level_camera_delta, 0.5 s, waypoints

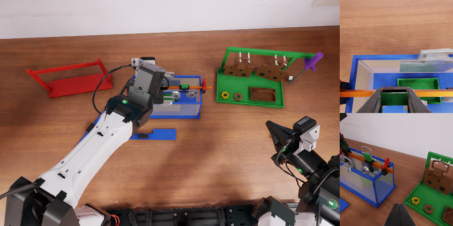R 259 545 172, -52 21 83, 85 0 53, 0. L -72 619 332, -1 71 71, 100 0 1, 22. Camera 797, 0 94 35, 100 0 0

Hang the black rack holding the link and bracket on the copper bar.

R500500500500500500500 L498516503501500501478
